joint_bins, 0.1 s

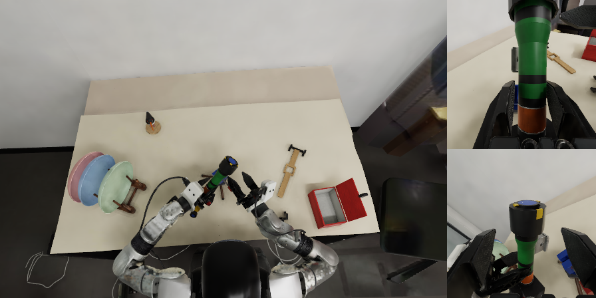R joints -24 -52 32 -47 90 -9 -36, 300 -36 237, 85 53 1, 40 -63 -67, 71. L joints -26 55 -15 -35 -56 36 -7, 302 42 173, 63 -74 -26, -77 -64 -5, 30. Camera 29 24 1023, 43 -3 -90, -3 -100 1

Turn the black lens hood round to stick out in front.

127 129 128 130 129 129 130 219 128 128 128 128 128 128 128 0
